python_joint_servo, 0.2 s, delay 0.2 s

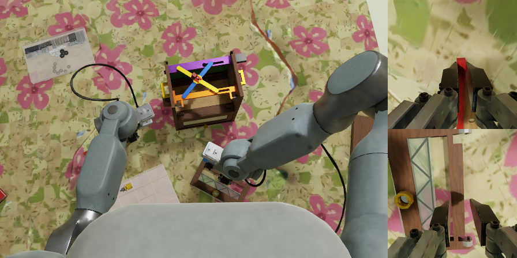R joints 8 73 -115 94 101 -23 28, 256 -102 38, 2 2 -100, 88 -48 1, 24. L joints 59 -82 -18 -74 71 35 63, 406 212 12, 15 7 -99, -89 -43 -17, 9. Camera 97 6 1200, 26 0 -97, -2 -100 0
right.servo_j([0.143, 1.267, -2.008, 1.637, 1.767, -0.403, 0.493])
right.gripper.move(0.024)
left.servo_j([1.026, -1.429, -0.313, -1.298, 1.245, 0.606, 1.108])
left.gripper.move(0.009)

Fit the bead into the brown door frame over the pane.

right.servo_j([0.135, 1.250, -1.981, 1.626, 1.828, -0.399, 0.503])
right.gripper.move(0.028)
left.servo_j([1.033, -1.408, -0.306, -1.372, 1.264, 0.628, 1.178])
left.gripper.move(0.002)
